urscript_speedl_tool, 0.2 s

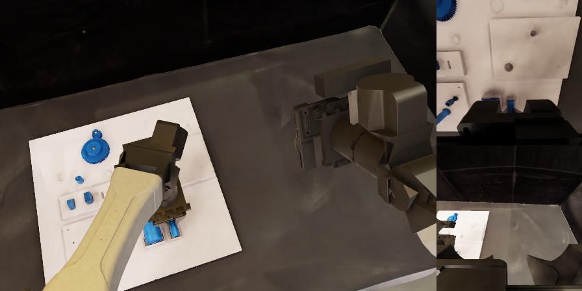R 167 543 271, -25 66 71, 95 0 33, 74. L -95 734 181, -5 99 10, 95 2 31, 11. Camera 766, 0 90 43, 100 0 0

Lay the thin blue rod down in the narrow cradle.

speedl(in_tool([0.000, 0.000, 0.000, 0.00, 0.00, 0.00]), a=5) # right
rq_move(0) # right
speedl(in_tool([0.003, -0.007, 0.005, 0.03, 0.02, 0.03]), a=5) # left
rq_move(172) # left
